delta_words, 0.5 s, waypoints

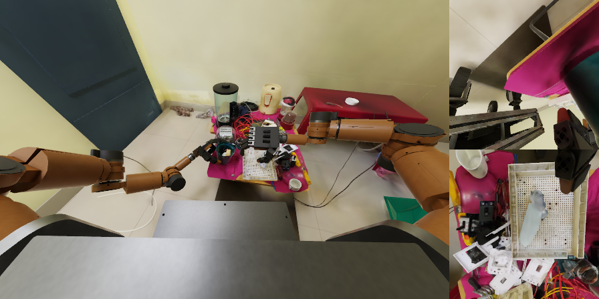R 167 570 464, 1 100 1, 67 0 -74, 83, tips -94 -65 156, -126 -152 153, -102 -172 151, -37 -90 43, -19 -109 34. L -24 626 494, 74 44 -51, 38 34 86, 120, tips -95 58 161, -156 184 139, -132 206 137, -37 89 38, -18 109 34. Base. Camera 685, 0 74 67, 100 0 0

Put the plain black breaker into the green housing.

R right 101 up 18 near 30 tipaway 16 ccw 1 tipright 10 close 17t500496497i512514501m512515502r500500500l500500499 L left 79 up 10 away 8 tipaway 0 close 1t500500500r500500500l500500500 B500500501
